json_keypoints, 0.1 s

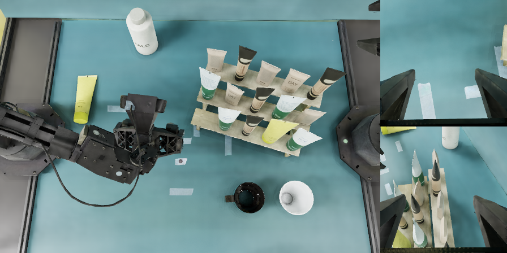R 90 -254 404, 33 80 -50, 92 -39 0, 62. L 22 101 101, 64 -10 -76, -12 -99 3, 57. Camera -173 -2 778, 27 3 -96, 2 -100 -3
{"right": {"points": [49.9, -349.8, 464.3, 51.9, -238.2, 404.0, 127.9, -270.2, 403.7]}, "left": {"points": [-54.1, 113.8, 192.5, 17.7, 63.3, 102.1, 27.0, 139.7, 99.6]}}

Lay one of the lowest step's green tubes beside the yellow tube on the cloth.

{"right": {"points": [49.9, -349.7, 464.5, 51.9, -238.2, 403.9, 127.9, -270.2, 403.7]}, "left": {"points": [-78.4, 83.2, 192.5, 2.8, 28.1, 113.8, 14.8, 103.1, 110.4]}}
